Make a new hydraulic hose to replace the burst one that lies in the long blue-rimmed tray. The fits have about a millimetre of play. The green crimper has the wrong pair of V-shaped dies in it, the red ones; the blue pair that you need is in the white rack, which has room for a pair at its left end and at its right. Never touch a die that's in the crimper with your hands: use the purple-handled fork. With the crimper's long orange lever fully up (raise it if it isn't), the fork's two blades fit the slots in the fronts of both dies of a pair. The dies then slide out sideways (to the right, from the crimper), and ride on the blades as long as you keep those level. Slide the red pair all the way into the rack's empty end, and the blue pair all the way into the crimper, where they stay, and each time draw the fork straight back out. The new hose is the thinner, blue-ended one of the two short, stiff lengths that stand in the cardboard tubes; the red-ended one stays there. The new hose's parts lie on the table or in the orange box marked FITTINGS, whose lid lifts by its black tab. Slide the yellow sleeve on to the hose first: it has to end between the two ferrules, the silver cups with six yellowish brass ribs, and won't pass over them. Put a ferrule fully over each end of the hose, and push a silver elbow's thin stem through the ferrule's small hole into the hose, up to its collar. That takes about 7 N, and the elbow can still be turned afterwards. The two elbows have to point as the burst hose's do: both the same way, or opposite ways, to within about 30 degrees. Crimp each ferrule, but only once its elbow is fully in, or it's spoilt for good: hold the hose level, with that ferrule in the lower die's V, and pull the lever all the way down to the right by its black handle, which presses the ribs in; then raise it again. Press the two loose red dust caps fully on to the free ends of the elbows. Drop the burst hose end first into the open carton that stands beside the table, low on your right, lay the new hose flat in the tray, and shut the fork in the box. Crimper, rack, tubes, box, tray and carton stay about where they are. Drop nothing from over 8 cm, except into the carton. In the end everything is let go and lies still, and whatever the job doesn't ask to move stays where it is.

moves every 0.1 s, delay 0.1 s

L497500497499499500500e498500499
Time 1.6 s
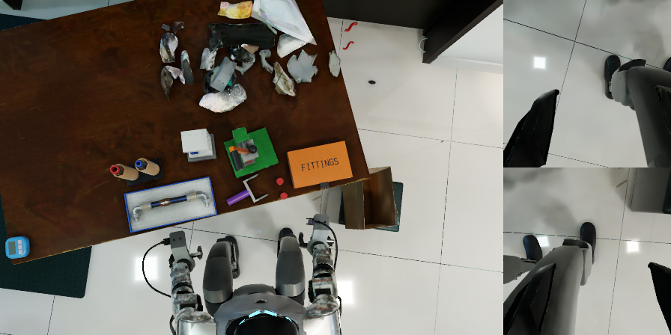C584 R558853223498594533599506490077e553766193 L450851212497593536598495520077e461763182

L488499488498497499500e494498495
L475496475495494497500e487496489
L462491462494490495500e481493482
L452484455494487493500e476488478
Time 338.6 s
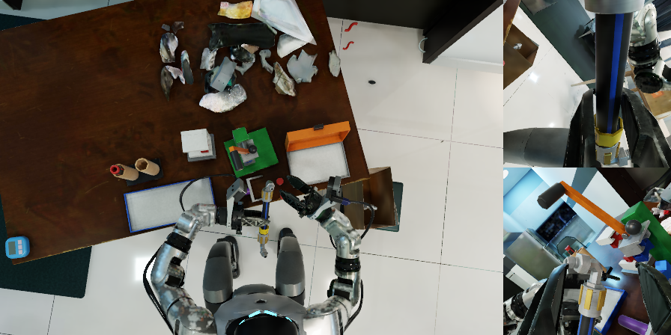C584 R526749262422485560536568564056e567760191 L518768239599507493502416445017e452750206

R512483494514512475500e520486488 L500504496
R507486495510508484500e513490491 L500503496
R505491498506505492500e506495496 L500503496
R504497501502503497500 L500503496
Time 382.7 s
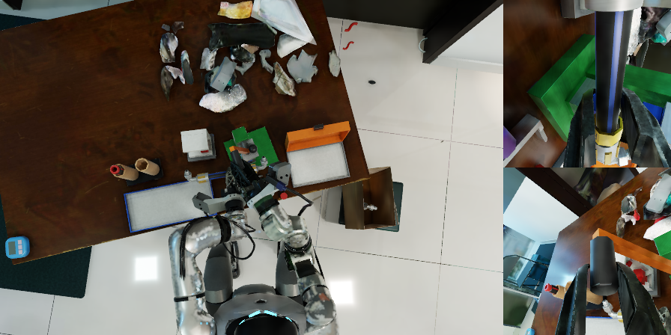C584 R495729275447519582565572525020e537755217 L489779275486550586490413549017e471721229

L497496508501494499490
L497496507501495500490
L498498507500495500490
L498498507500495500490
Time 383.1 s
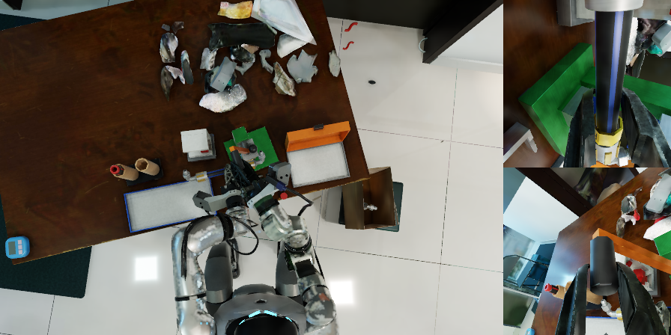C584 R495729275447519582565572525020e537755217 L488779277480550584487413548017e472722229

L497497507501495500490
L498497506501496500490
L498498505501497500490
L498500504500497500490
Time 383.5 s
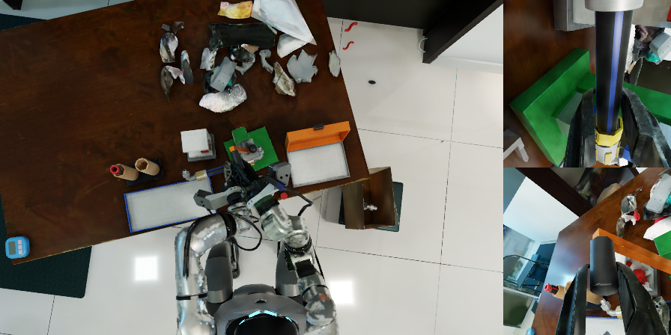C584 R495729275447519582565572525020e537755217 L487778279476549584485413547017e474722229

L499500504
L499501503500498499490
L498502503
L498502503501498500490
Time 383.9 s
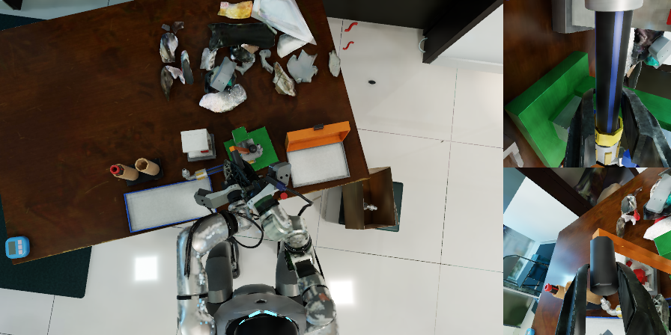C584 R495729275447519582565572525020e537755217 L486779280474549583483413547017e475723229

L499502504
L499501504
L498501504500499500490
L498502503
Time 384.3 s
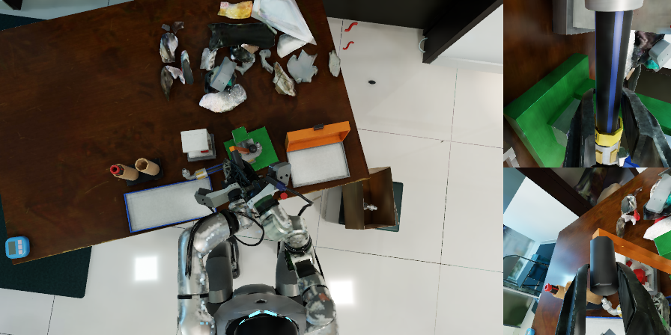C584 R495729275447519582565572525020e537755217 L486780281473549583482413546017e476724229

L498502504501498500490
L499502503
L499501502
hold
